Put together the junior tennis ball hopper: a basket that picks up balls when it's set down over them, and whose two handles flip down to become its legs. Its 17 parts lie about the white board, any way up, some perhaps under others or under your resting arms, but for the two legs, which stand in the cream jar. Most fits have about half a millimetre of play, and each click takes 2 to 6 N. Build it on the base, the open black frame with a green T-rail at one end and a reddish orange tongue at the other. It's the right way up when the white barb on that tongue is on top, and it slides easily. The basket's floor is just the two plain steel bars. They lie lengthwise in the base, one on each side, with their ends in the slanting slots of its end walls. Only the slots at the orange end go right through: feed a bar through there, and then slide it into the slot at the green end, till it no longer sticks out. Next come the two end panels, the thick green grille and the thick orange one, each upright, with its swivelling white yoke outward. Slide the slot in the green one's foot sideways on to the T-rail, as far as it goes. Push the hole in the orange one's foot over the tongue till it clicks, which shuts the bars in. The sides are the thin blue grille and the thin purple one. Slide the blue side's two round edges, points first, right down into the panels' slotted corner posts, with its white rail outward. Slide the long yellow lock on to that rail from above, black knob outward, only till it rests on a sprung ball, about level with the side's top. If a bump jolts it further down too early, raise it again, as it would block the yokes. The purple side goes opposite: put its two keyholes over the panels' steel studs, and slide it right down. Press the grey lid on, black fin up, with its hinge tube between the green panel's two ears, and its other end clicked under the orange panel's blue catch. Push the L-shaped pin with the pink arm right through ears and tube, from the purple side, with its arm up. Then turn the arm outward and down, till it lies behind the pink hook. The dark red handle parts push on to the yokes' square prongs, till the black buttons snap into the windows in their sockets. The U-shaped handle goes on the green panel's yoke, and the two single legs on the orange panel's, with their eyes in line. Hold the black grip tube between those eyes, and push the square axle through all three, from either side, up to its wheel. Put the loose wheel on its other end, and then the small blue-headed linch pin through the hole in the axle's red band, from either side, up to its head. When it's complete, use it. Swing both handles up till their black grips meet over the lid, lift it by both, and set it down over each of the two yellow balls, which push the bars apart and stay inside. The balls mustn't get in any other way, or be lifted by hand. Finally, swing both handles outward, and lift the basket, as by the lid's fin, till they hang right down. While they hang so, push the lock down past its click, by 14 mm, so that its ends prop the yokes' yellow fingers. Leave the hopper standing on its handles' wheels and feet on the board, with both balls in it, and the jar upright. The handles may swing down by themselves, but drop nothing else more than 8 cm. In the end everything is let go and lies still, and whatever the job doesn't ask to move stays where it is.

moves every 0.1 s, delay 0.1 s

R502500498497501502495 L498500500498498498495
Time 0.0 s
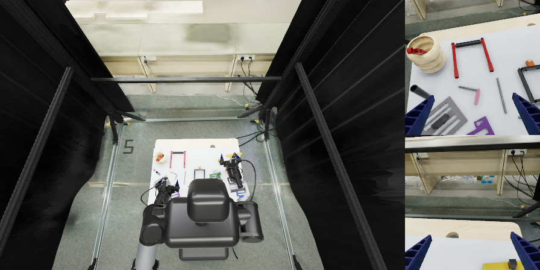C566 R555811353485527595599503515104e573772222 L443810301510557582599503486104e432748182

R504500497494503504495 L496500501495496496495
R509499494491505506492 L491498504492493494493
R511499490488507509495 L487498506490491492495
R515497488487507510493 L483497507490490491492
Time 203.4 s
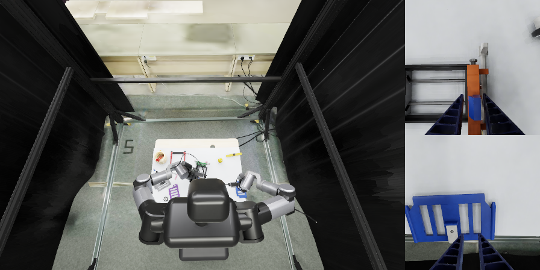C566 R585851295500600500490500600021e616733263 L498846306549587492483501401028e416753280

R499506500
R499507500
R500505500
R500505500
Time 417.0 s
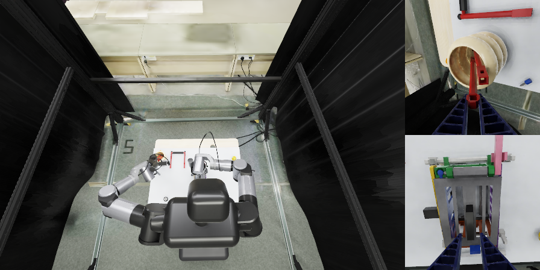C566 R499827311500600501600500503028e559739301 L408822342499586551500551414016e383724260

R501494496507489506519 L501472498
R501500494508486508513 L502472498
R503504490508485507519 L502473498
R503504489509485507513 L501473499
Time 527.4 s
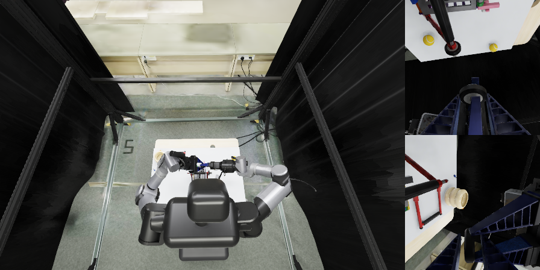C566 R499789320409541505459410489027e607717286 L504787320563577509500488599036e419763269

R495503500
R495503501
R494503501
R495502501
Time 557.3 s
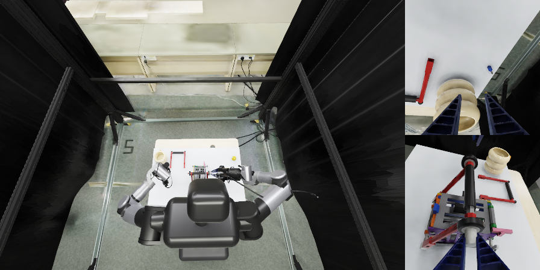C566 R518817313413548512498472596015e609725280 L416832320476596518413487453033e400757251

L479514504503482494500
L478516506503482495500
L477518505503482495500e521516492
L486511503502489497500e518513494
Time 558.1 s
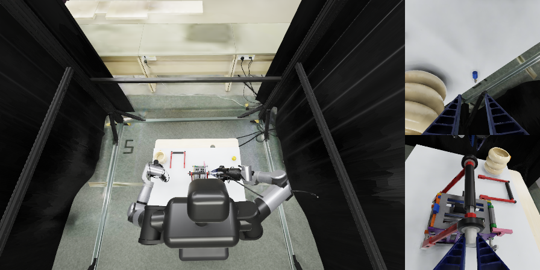C566 R518817313413548512498472596015e609725280 L403843323480597517433499425033e411767246

L494508503501497499500
L494505503
L497505503
L498505503e518508502
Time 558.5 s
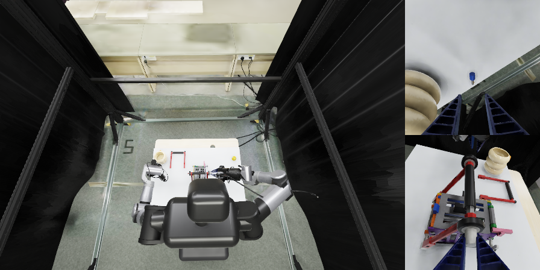C566 R518817313413548512498472596015e609725280 L400846324480597516435500424033e416770246

L498504502e521509502
L499505501
L496504502
L498504503
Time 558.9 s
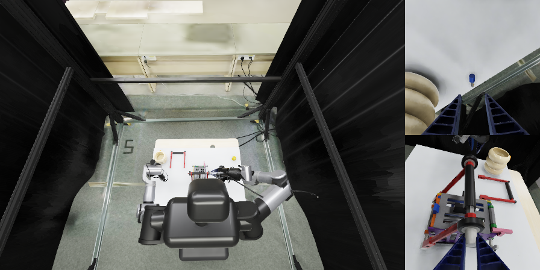C566 R518817313413548512498472596015e609725280 L399848325480597516435500424033e420772246

L499502502e507502502
Le507503502
hold
hold
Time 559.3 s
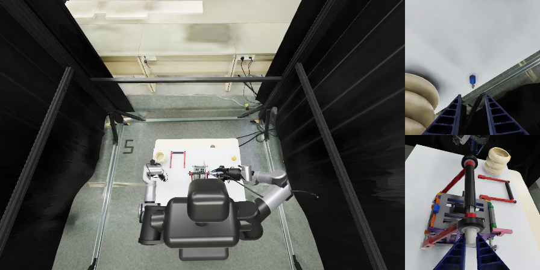C566 R518817313413548512498472596015e609725280 L399849325480597517435500424033e422772247

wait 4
L499502501
L499504501
L499503501
L499504501
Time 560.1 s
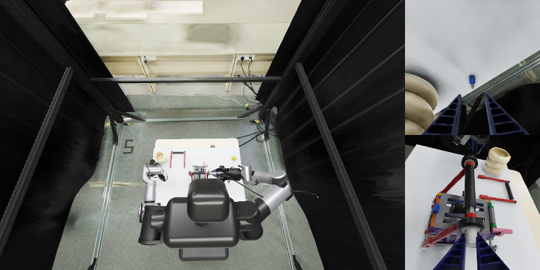C566 R518817313413548512498472596015e609725280 L399850325480597517435500424033e422772247

L499505502
L499505502
L500503502
L500503501e505501503
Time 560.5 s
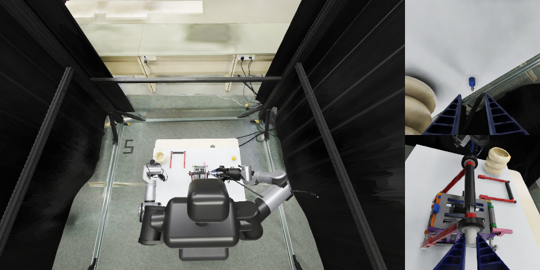C566 R518817313413548512498472596015e609725280 L398852326480597517435500424033e422772248

L500505502e506501503
L499505502
L499503501
L499503501
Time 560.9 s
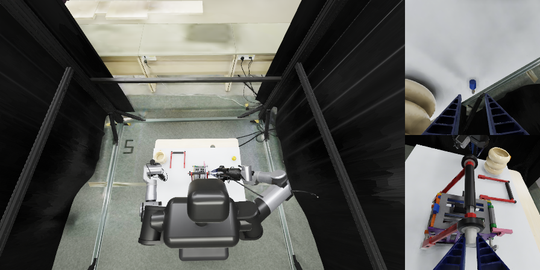C566 R518817313413548512498472596015e609725280 L398853326480597517435500424033e424772249

L499505502
L499505502
L499503501
L499503501
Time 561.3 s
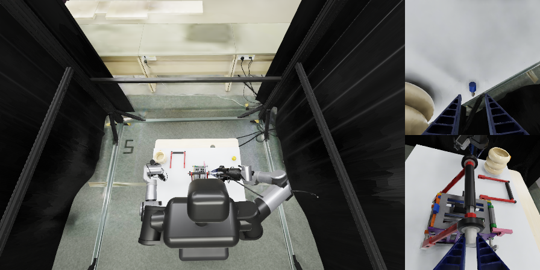C566 R518817313413548512498472596015e609725280 L398855326480597517435500424033e424772250

L499505501
L499506501
L500503501
L500503502
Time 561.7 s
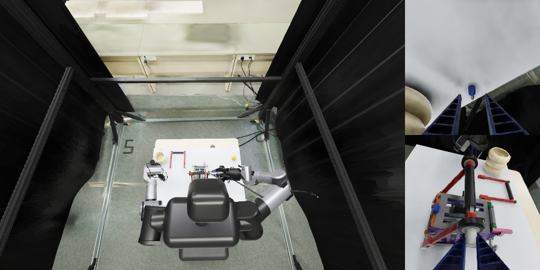C566 R518817313413548512498472596015e609725280 L397857326480597517435500424033e424772250

L500504502
L499505501
L500504501
L500504501
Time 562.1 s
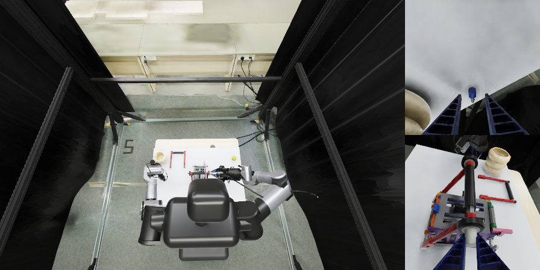C566 R518817313413548512498472596015e609725280 L397858327480597517436500424033e424772251

L500502501
hold
hold
hold
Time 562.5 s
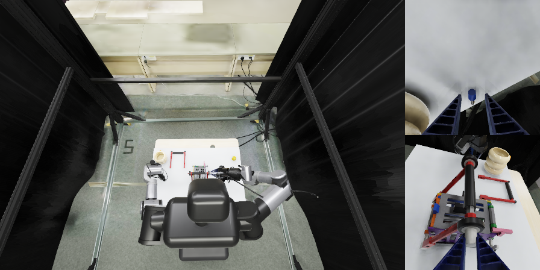C566 R518817313413548512498472596015e609725280 L397859327480597517435500424033e424772252

L501500501
L501501501
hold
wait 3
L500500500500500499468
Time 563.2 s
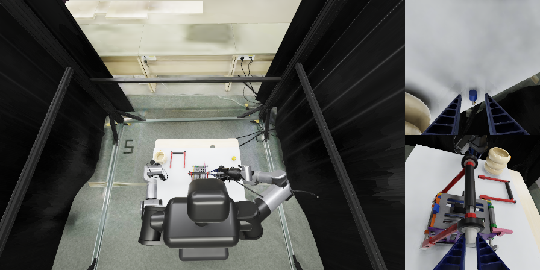C566 R518817313413548512498472596015e609725280 L397859327480597517435500424033e424772252

L500500500500499499468
L499500500500499500482
L499499500500500500492
L500500500500500500492
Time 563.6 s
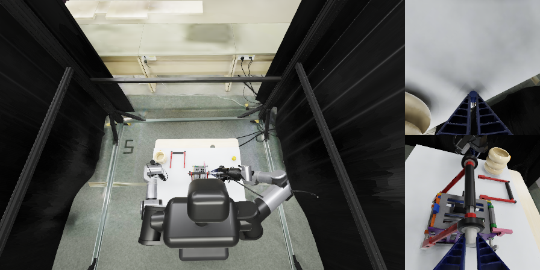C566 R518817313413548512498472596015e609725280 L397859327481597517436500423009e424772252

L500500500500500500492
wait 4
R500500500500500500523
R500500500500500500523
R500500500500500500518
hold
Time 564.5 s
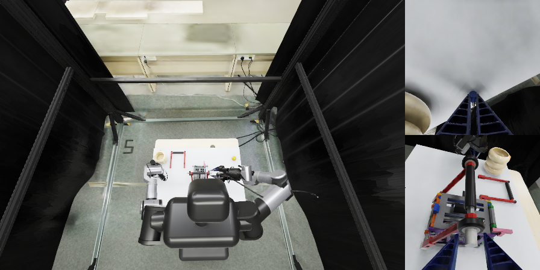C566 R518817313413548512498472596035e609725280 L397859327481597517436500424009e424772252

hold
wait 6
R505497499 L500494500
R509495498 L500489500
R516491498 L500482500
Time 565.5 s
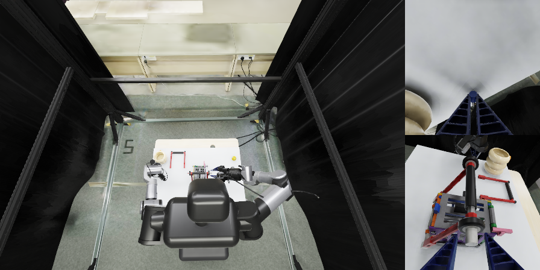C566 R519816313413548512498472596037e610724280 L397858327480597517435500424009e424772251

R520488497 L500478499500501500492
R512483498498501497500 L501482500499508499492
R500480498496501494500 L503490500498513498492
R481478500495501490500 L503495498498515499492
